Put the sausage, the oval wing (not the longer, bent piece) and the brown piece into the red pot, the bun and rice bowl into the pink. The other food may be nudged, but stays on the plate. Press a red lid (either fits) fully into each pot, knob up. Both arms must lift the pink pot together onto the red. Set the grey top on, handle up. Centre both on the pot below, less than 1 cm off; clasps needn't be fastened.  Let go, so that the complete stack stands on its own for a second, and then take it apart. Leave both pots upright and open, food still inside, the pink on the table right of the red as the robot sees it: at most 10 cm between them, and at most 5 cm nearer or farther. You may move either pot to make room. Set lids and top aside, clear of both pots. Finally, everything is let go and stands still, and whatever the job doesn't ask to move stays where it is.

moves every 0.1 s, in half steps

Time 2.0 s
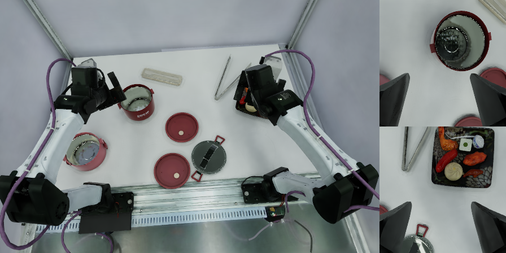C562 R553667369515562577596508475090 L423671370495568573593477528090

R509512517484492493480 L477502484488486495460
R518524533469484488480 L454504471476470492460
R525550552451468483486 L429522455463450488460
R526564558441454480500 L415536448453436483486
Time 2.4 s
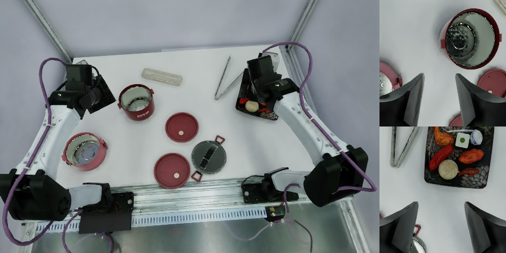C562 R556671373516571569597501476071 L418672368491574566590477538047

R521580553439438486500 L410562436447428483491
R517588549437428490500 L410574430443424482500
R517594549442422498500 L415578426445420482500
R517596551446420504500 L416576428449418485500
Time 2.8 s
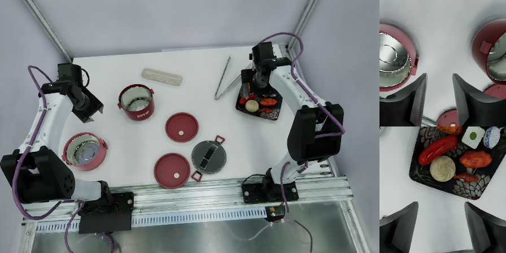C562 R562687383506590544600492502071 L405682360480590538568485572039

R511588545457428509500 L424574437457426489500
R510578539467436512500 L434572444464434494500
R499542520481454511500 L456544461478456499500
R493510512493470508500 L476524472486474501500
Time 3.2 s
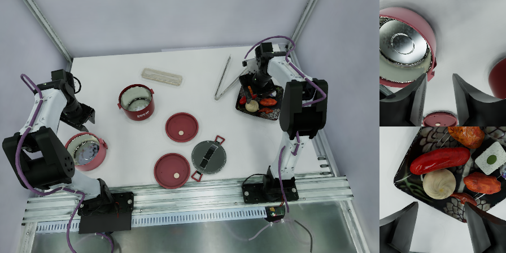C562 R565704389493597522595499532071 L395694353477597513540497592039

R492488505500482506500 L489508479492488501500
R492482505504488504500 L493506482492492503500
R494482506504492504500 L491506481492494503500
R496484506502494502500 L491506481492494503500
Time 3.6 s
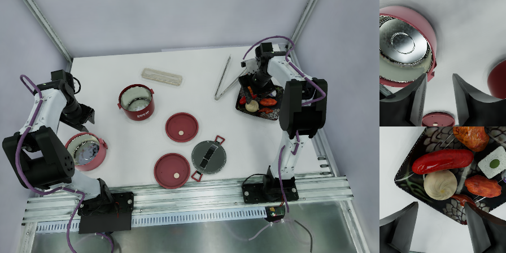C562 R565704389491597521593500536071 L395694353477597512538497593039

R496484504502494502500 L491506481492494503500
R496484504502496502500 L491506481492494503500
R496486504 L491506481492494503500
R496486506 L491506481492496503500
R496486506 L491506481492496503500
R496486506 L491506479492496503500
R496486504 L491506481492496503500
R496486504 L491506479492496503500
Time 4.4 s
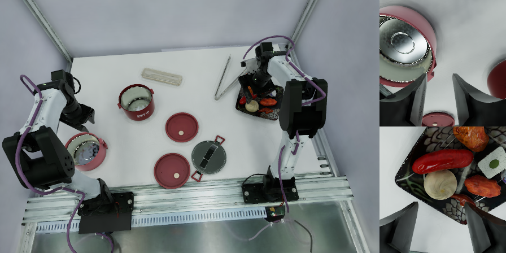C562 R565703389491597521593500537071 L395694353477597512537497593039

R496488504 L491506481492496503500
R496488504 L491506479492496503500
R496488504 L491506479492496503500
R496490504 L491506481492496503500
R496490502 L491506481492496503500
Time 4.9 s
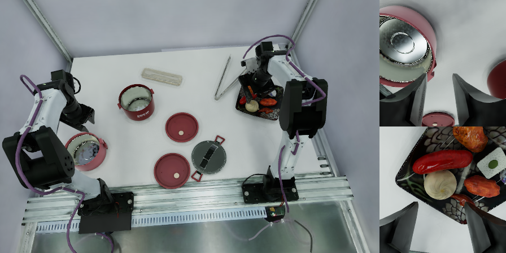C562 R565703389491597522593500537071 L395694353477597512537497593039

R496492502 L491506481492496503500
R496492502 L491506479492496503500
R496492502 L491506479492496503500
R496492502 L493506482492496501500
R496492502 L495504484494496502500
R498492502 L495504486494496502500
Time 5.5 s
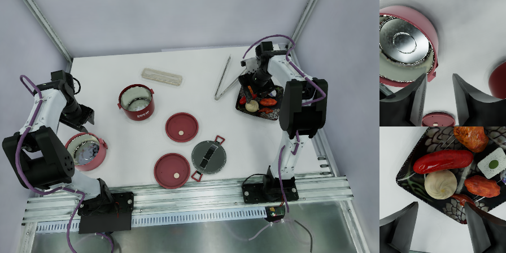C562 R565702389491597521593501537071 L394694352477597511537498593039

R498492502 L495504486494496502500
R500494502 L495504486494496502500
R500496500 L495504486494496502500
L495504486494496502500
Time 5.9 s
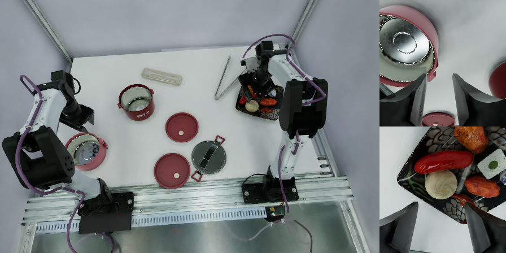C562 R564702390490597522593501538071 L394694352477597511537498593039

L495504488494496502500
L495504488494498502500
L497504492
L498504494
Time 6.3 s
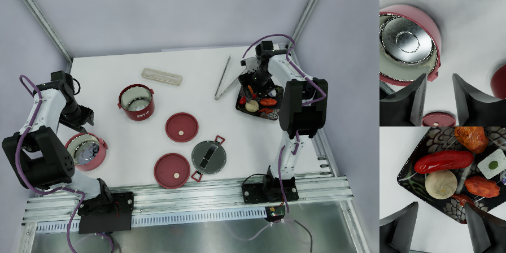C562 R564702390490597521593501538071 L394694351476597510536499593039

L498504496
L494528496
L490550495498498502500
L488570497
L486572507
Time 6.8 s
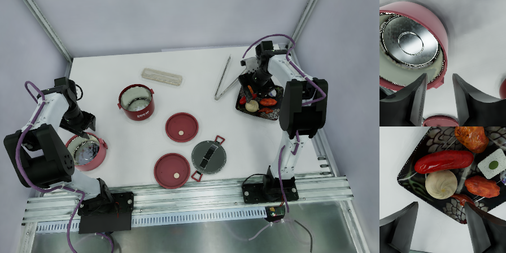C562 R564702390490597521593501538071 L394701348477597505535503594039

L487560519506500502500
L486550523510500505500
L488538523510502505500
L491532519508502505500
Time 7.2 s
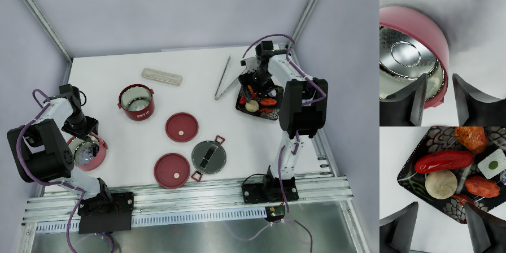C562 R564702390490597521593501538071 L393710348477597505534503594039

L491520517508502503500
L493512516506502502500
L493504512506502502500
L495502512
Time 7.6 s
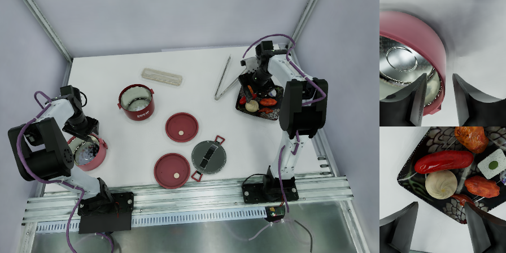C562 R564702390490597521593501538071 L393711349477597507534501594039

L495502510504502502462
L496502506502502502462
L498502506502502502476
L498502506502502502491
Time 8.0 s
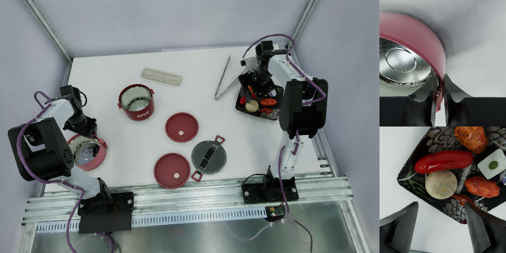C562 R564702390490597521593501538071 L393711349476597507534501594010

L498502506502502502491
L498502506502502502491
L498480506
L498458506
L498460506
L495462508
L504440502504506502491
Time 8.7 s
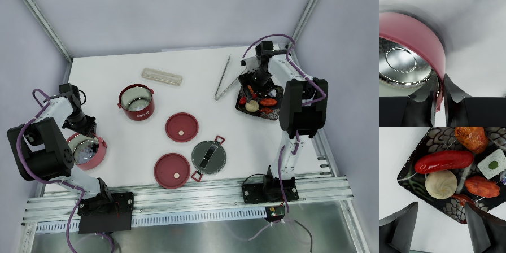C562 R564702390490597521593501538071 L392709350477597507534502594010

L512412499504508502491
L540398495504526502491
L565396484504542500491
L590420472500558500491
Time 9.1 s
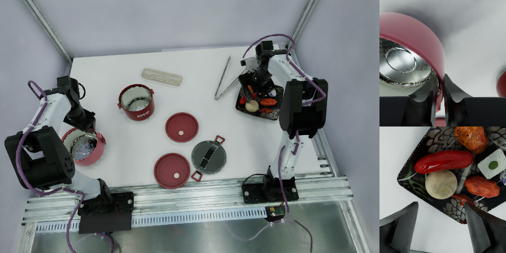C562 R564702390490597521593501538071 L397698350476596511543500590010

L597440462496564498491
L595458464496566498491
L592468466498568498491
L591478464498570498491
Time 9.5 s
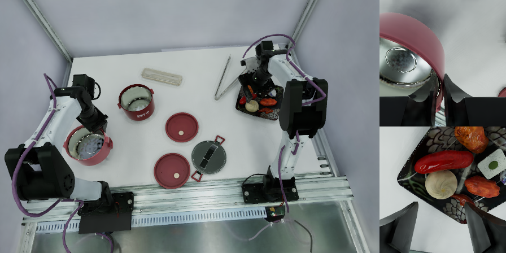C562 R564702390490597521593501538071 L411692346481597517568501573010

L589484464498570498491
L584488465498570498491
L584490467498570496491
L582492469498570496491
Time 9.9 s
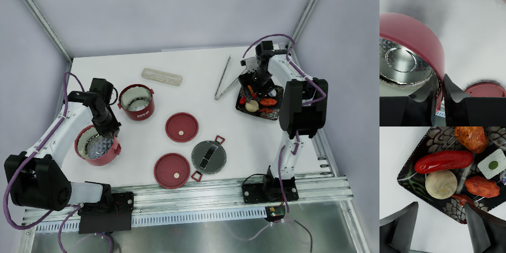C562 R564702390490597521593501538071 L424692342487597521588501547010

L582494469500570496491
L582498471500570498491
L582500473502570496491
L582504477504570496491
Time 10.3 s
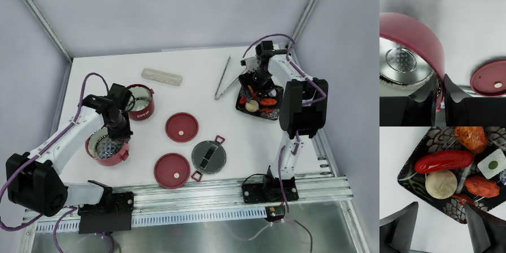C562 R564702390490597522593501538071 L436693337494598521599502516010

L584506479506570494491
L587514482506570494491
L589518484507568492491
L585534487507562492491
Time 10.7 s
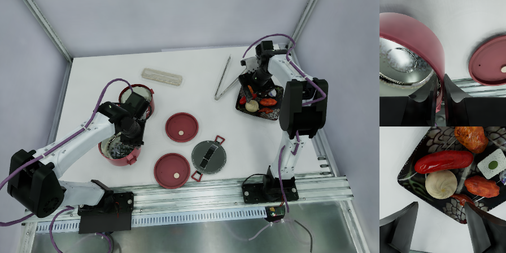C562 R564702390490597522593501538071 L447696332502597522599502484010

L581550489505558492491
L560554496504540494491
L544550505507526492491
L531534512509516491491
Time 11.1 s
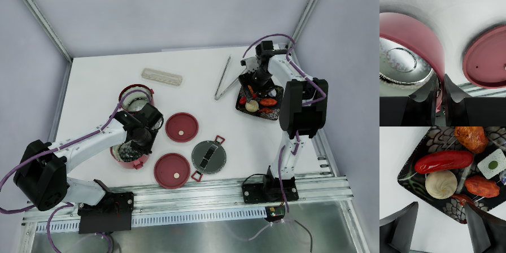C562 R564702390490597522593501538071 L453706330505598520594502467010

L525526514509512491491
L525520514507510490491
L523520512507510492491
L521522509505508492491
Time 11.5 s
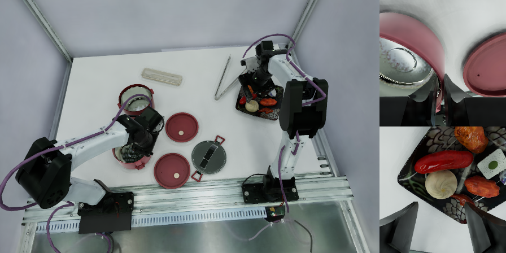C562 R564702390490597522593501538071 L454710330506598521594502466010

L522522507505508492491
L522512507505508492491
L520510505502508494491
L518508503502508494491
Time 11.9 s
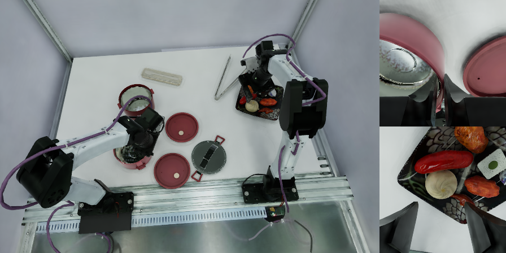C562 R564702390490597522593501538071 L454711331507597522594501466010

L518508503502508494491
L518508505502508494491
L518508505502508494491
L518508503502508494491
L518508503502508494491
R500508500500500500505 L518508503502508494525
R500516498500500500505 L518508503502508494525
R500522498 L518508503502508494522
R500530496 L516502503502508496500
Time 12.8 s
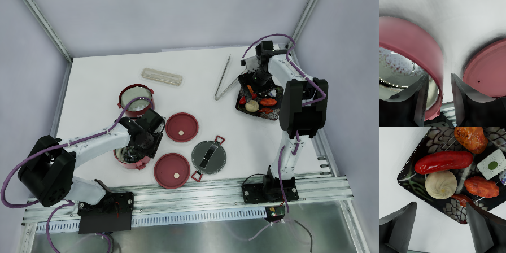C562 R564702390490597522593501538075 L455713331508597523594501465033

R500538494 L512496503502506496500
R500540494 L508496499
R500542496 L506466496
R500544498 L504438496
